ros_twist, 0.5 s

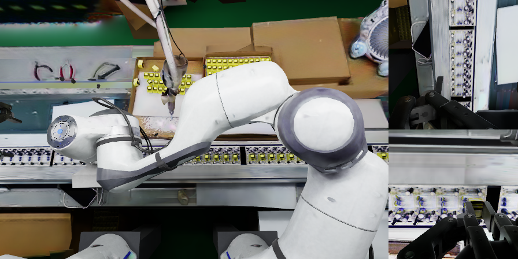R 315 213 16, 1 1 -100, -2 100 0, 17. L 338 433 201, 0 0 -100, 100 0 0, 88. Camera 191 -54 762, 29 1 -96, 0 -100 -1

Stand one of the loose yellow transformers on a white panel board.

right_twist: {linear: {x: 0.000, y: -0.001, z: -0.017}, angular: {x: 0.00, y: 0.00, z: 0.00}}
right_gripper: {position: 0.000}
left_twist: {linear: {x: 0.000, y: 0.000, z: 0.000}, angular: {x: 0.00, y: 0.00, z: 0.00}}
left_gripper: {position: 0.088}
